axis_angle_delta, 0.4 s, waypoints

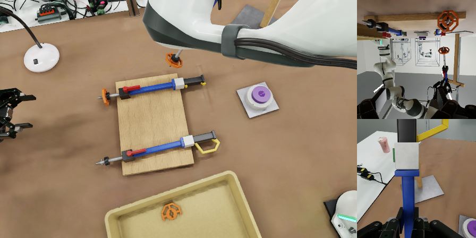R 635 -227 367, 37 -68 -63, -90 -42 -7, 19. L 502 347 179, -13 -99 0, 99 -13 0, 82. Camera 156 3 778, 35 -8 -93, -24 -97 0

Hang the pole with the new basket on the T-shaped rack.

right position: 6.0 -7.9 2.8; rotation: -0.88 -0.23 0.41 21.2; gripper: 0.0
left position: 0.0 0.0 0.0; rotation: 0.78 -0.29 0.56 0.1; gripper: 8.2
